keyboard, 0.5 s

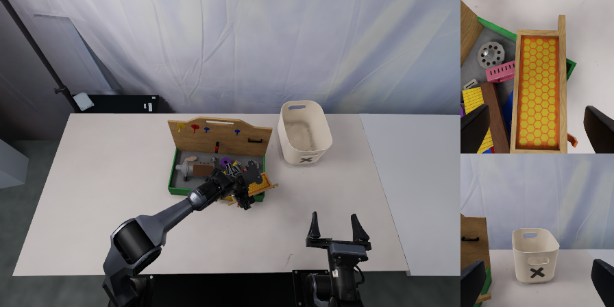R 304 700 180, 7 1 100, 100 -3 -7, 100. L 68 846 329, 36 88 32, 39 17 -91, 89. Camera 988, 2 88 48, 100 -2 0

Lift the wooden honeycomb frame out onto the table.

L> d1 f3 x1
